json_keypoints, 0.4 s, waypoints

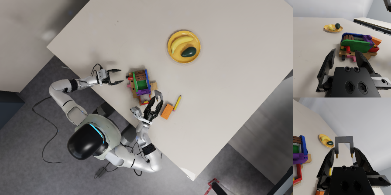R 327 -82 223, 95 30 10, 12 -64 76, 56. L 283 161 90, 83 -54 -16, -54 -84 5, 55. Camera 266 -65 1327, 3 3 -100, 71 -70 0
{"right": {"points": [213.2, -118.3, 210.8, 322.4, -58.2, 193.9, 331.6, -106.1, 251.5]}, "left": {"points": [183.4, 225.1, 109.8, 262.5, 128.9, 91.9, 303.0, 192.4, 88.5]}}

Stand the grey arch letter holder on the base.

{"right": {"points": [218.6, -92.4, 182.5, 318.2, -34.8, 220.4, 310.6, -51.0, 249.6]}, "left": {"points": [174.5, 199.8, 145.1, 242.5, 91.0, 165.9, 296.7, 162.3, 122.0]}}
